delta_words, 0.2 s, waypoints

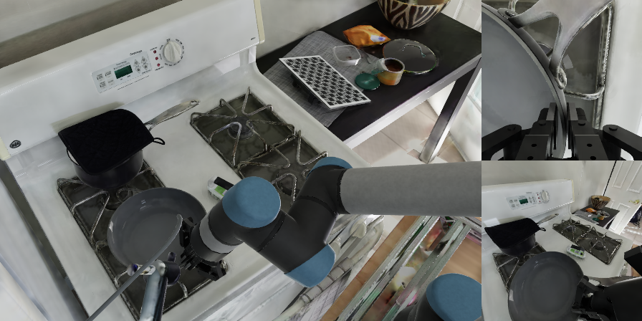R -95 808 432, -42 90 14, 55 37 -75, 8. Camera 921, 0 76 65, 100 -1 0

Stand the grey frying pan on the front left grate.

R left 13 down 33 near 14 cw 2 tipleft 1 close 8
